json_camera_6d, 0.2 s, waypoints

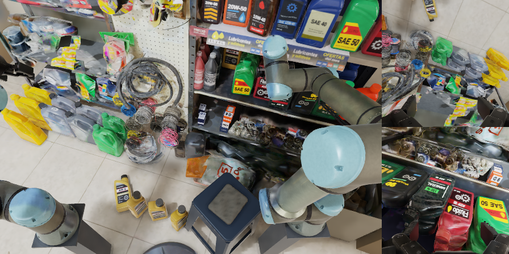R 359 -219 1101, 31 11 95, -95 5 30, 87. L -578 -167 873, 0 11 99, -100 5 0, 88. Camera 1635, 0 -59 -81
{"right": {"position": [0.359, -0.219, 1.101], "rotation": [0.013, 0.993, -0.116, -0.952, 0.048, 0.302], "gripper": 0.087}, "left": {"position": [-0.578, -0.167, 0.873], "rotation": [0.048, 0.992, -0.114, -0.999, 0.048, -0.003], "gripper": 0.088}}

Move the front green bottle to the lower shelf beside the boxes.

{"right": {"position": [0.300, -0.208, 1.125], "rotation": [0.004, 1.000, -0.008, -0.938, 0.006, 0.347], "gripper": 0.087}, "left": {"position": [-0.578, -0.167, 0.873], "rotation": [0.048, 0.992, -0.114, -0.999, 0.048, -0.003], "gripper": 0.088}}
